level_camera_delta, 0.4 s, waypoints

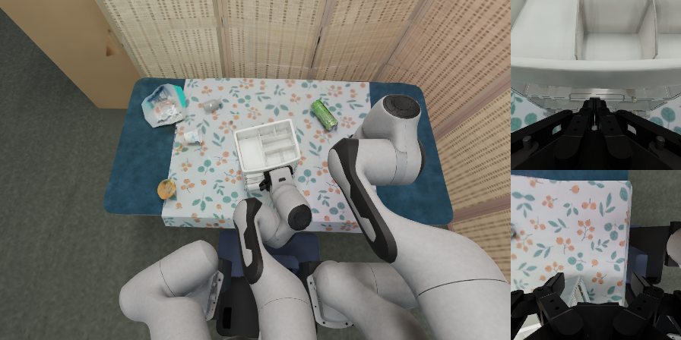R 285 741 298, 2 100 0, -2 0 -100, 85. L 57 914 333, -17 76 63, 96 0 26, 1. Camera 1059, -1 93 37, 100 1 0

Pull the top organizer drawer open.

L500503506501500501499
